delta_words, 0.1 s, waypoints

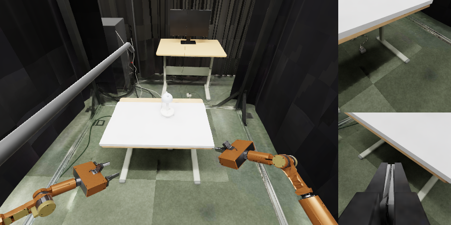R 252 669 509, -54 57 62, 75 -1 66, 0. L -283 736 436, 65 42 63, 71 -7 -70, 84. Base. Camera 891, 0 64 77, 100 -1 0

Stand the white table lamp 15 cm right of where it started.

R up 1 tipaway 0 L right 1 down 1 near 1 tipaway 0 B518493505
